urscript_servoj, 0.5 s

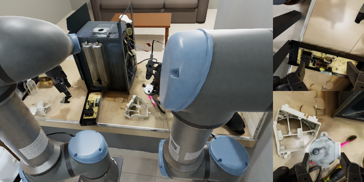R joints 90 -103 144 -153 -65 -86, 380 27 128, 33 42 -84, 94 -7 33, 53. L joints 114 -94 120 -110 -105 -88, 337 436 148, 1 -27 -96, 93 35 -9, 70. Camera -334 -11 746, 74 12 -66, 10 -99 -7
servoj([1.5778, -1.7942, 2.5185, -2.6690, -1.1281, -1.5037]) # right
rq_move(99) # right
servoj([1.9860, -1.6373, 2.0972, -1.9223, -1.8249, -1.5292]) # left
rq_move(51) # left

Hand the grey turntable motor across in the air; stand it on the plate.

servoj([1.9591, -1.5481, 2.1726, -2.3832, -1.2203, -1.2267]) # right
rq_move(216) # right
servoj([1.7502, -1.7552, 2.2122, -1.9470, -2.0273, -1.4544]) # left
